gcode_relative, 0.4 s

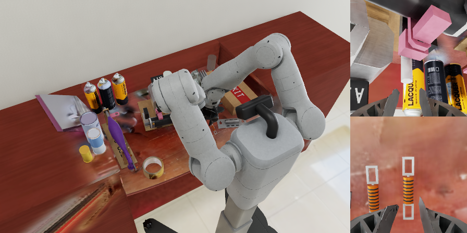R 350 -42 58, 0 0 -100, 22 98 0, 25. L 477 149 199, 72 20 -67, -29 96 -2, 24. Camera -363 525 1178, 57 -31 -76, -48 -88 0

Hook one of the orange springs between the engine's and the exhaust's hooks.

T1 G91 G1 X0.1 Y1.4 Z-11.8 A0.0 B0.0 C0.0 S24.7
T2 G91 G1 X0.0 Y0.0 Z0.0 A0.0 B0.0 C0.0 S24.4
